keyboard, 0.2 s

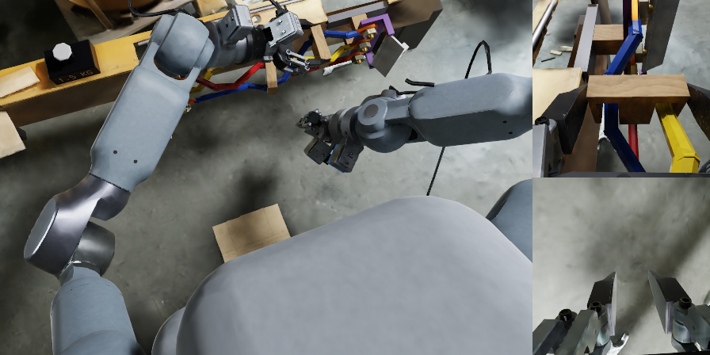R 85 1074 307, -42 88 24, -78 -48 39, 28. L 105 871 418, 82 51 25, 28 1 -96, 72. Camera 1206, 0 98 17, 100 0 0

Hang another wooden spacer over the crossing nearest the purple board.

R> x1 L> d1 f4 x41
